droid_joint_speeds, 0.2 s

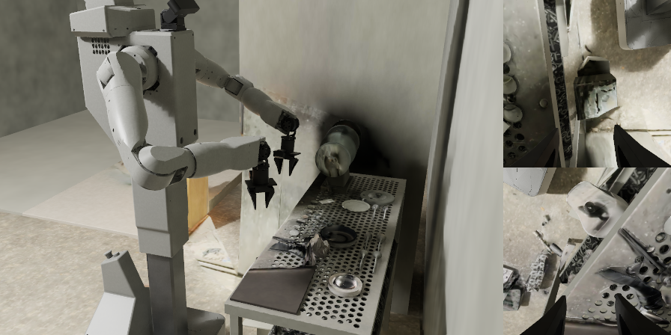R joints -49 -45 76 109 31 -33 84, 456 -103 146, 2 -2 -100, 87 49 1, 40. L joints 30 63 -54 -108 -11 28 71, 453 272 137, -3 -18 -98, -99 14 1, 44. Torso joints -88. Base. Head 0 52. Camera 890 -1572 849, -29 90 -34, 95 30 0

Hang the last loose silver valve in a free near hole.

[-0.09, -0.10, 0.19, 0.09, -0.22, -0.10, -0.15, 0.54, 0.00, 0.00, 0.00, 0.00, 0.00, 0.00, 0.00, 0.51, 0.000, 0.000, 0.000, 0.00, 0.00, 0.00]
